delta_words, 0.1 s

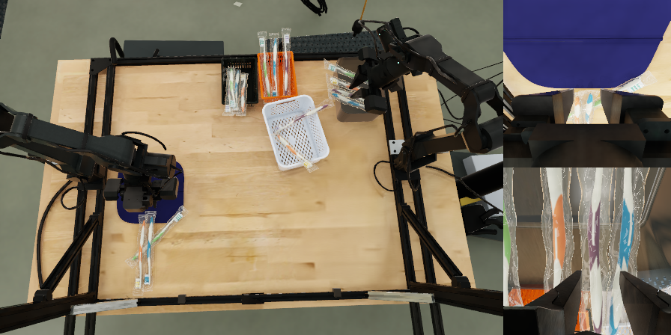R 292 929 481, -47 88 -1, 3 1 -100, 26. L -288 975 160, 1 89 -45, 100 0 2, 32. Camera 1027, 0 96 26, 100 0 0

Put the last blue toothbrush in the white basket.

R right 0 tipaway 0 open 2 L close 1
